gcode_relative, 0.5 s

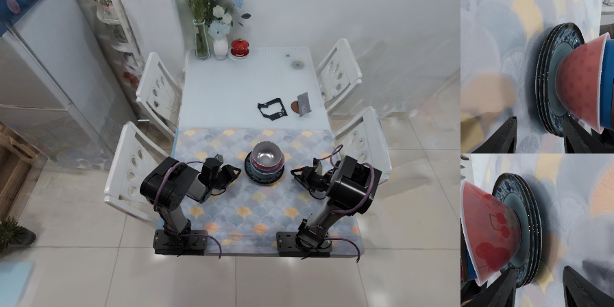R 274 -230 54, 54 66 -52, -16 -52 -84, 35. L 276 24 56, 54 -65 -53, 15 -55 82, 35. Camera -191 31 976, 52 2 -85, 2 -100 -1

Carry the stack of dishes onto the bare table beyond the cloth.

T1 G91 G1 X2.5 Y5.1 Z-8.8 A-0.2 B-0.2 C0.0 S34.5
T2 G91 G1 X1.8 Y-4.7 Z-9.3 A0.1 B0.4 C-0.2 S34.2
